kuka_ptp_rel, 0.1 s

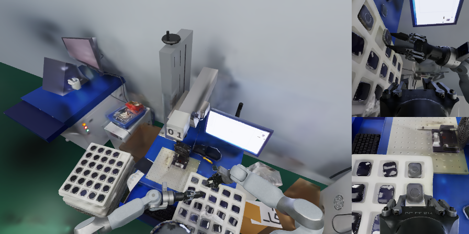R joints 19 33 -82 92 51 -23 -36, 493 -187 75, 17 49 -85, 95 -31 1, 40. L joints 44 -50 29 -103 -129 24 -2, 384 -143 159, 20 -96 -18, 4 -17 98, 32. Camera -40 -18 1295, 68 4 -73, 5 -100 -1

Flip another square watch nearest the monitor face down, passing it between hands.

R: PTP_REL {A1 0.00, A2 0.00, A3 0.02, A4 0.18, A5 0.00, A6 -0.17, A7 0.13}
R: GRIP(0.0)
L: PTP_REL {A1 0.04, A2 0.00, A3 0.07, A4 0.01, A5 -0.01, A6 -0.07, A7 0.06}
L: GRIP(33.0)
